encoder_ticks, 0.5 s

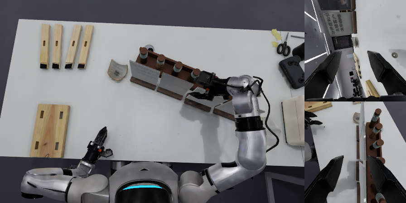R joints -114 -77 107 25 65 26 75, 329 -181 254, 24 57 -79, 92 -38 0, 50. L joints -31 84 -121 -40 21 46 66, 192 161 78, 89 -40 -20, -16 14 -98, 55. Camera 155 2 849, 20 -5 -98, -2 -100 5
749,1173,3271,2330,2792,2344,2898,50,1691,3009,672,1592,2291,2571,2798,55

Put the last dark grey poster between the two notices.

done
